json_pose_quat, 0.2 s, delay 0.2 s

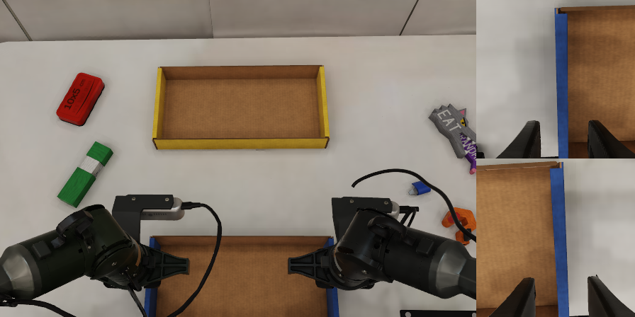R 125 -148 101, 2 0 -100, -2 -100 0, 30. L 124 152 105, 1 0 -100, -1 -100 0, 29. Camera -9 -11 857, 40 2 -92, 0 -100 -2
{"right": {"position": [0.125, -0.148, 0.101], "rotation": [0.001, 1.000, -0.010, 0.009], "gripper": 0.030}, "left": {"position": [0.124, 0.152, 0.105], "rotation": [0.002, 1.000, -0.003, 0.004], "gripper": 0.029}}

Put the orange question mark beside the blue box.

{"right": {"position": [0.159, -0.178, 0.103], "rotation": [0.001, 1.000, -0.010, -0.001]}, "left": {"position": [0.164, 0.166, 0.111], "rotation": [0.012, 1.000, -0.002, 0.023], "gripper": 0.030}}
